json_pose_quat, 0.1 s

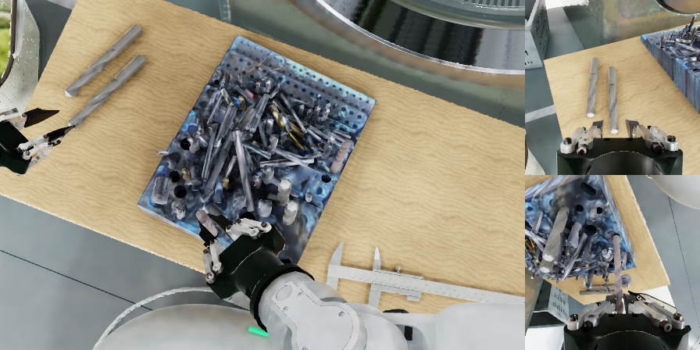R 288 134 438, 32 62 -72, -89 46 0, 11. L 367 399 297, 65 -28 -71, -40 -92 0, 31. Camera 202 34 1221, 20 7 -98, 34 -94 0
{"right": {"position": [0.288, 0.134, 0.438], "rotation": [0.323, -0.481, 0.791, 0.195], "gripper": 0.011}, "left": {"position": [0.367, 0.399, 0.297], "rotation": [0.078, 0.905, -0.188, 0.373], "gripper": 0.031}}

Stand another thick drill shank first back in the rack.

{"right": {"position": [0.287, 0.133, 0.430], "rotation": [0.321, -0.482, 0.792, 0.194], "gripper": 0.000}, "left": {"position": [0.366, 0.399, 0.297]}}
